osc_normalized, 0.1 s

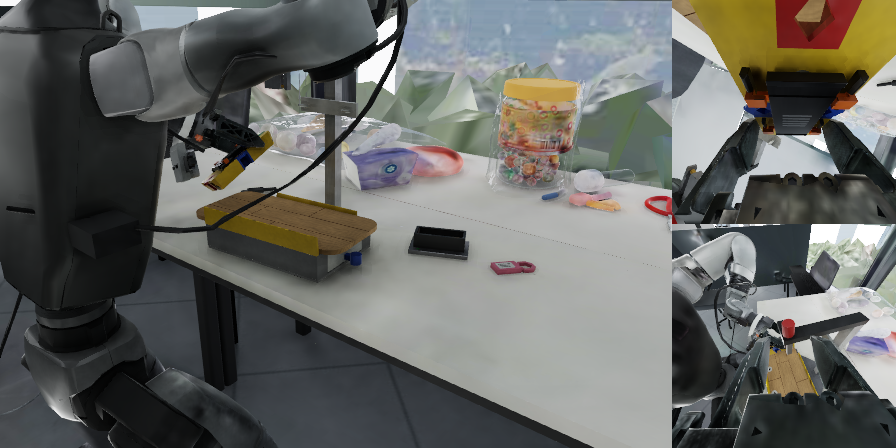R 248 -93 311, 14 92 -36, 99 -16 -2, 43. L 263 30 145, 77 -45 -45, 31 89 -35, 64. Camera -289 -607 359, 71 59 -38, 64 -77 0

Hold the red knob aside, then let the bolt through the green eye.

[0.000, 0.000, 0.000, 0.000, 0.000, 0.000, 0.00, -0.005, -0.011, 0.022, -0.053, -0.071, -0.071, 0.46]
